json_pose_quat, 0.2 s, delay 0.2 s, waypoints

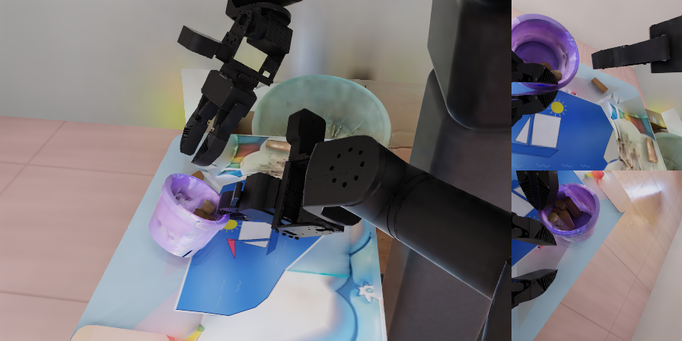R 392 -73 106, 44 41 -80, 65 -76 -3, 38. L 321 8 62, 64 -49 -60, -76 -29 -58, 7. Camera 189 621 587, 11 -80 -58, -99 -14 0
{"right": {"position": [0.392, -0.073, 0.106], "rotation": [0.122, -0.892, -0.324, -0.292], "gripper": 0.038}, "left": {"position": [0.321, 0.008, 0.062], "rotation": [0.035, -0.667, 0.594, -0.448], "gripper": 0.007}}

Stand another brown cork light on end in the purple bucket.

{"right": {"position": [0.393, -0.143, 0.064], "rotation": [0.208, -0.801, -0.368, -0.425], "gripper": 0.041}, "left": {"rotation": [0.035, -0.669, 0.593, -0.447], "gripper": 0.000}}
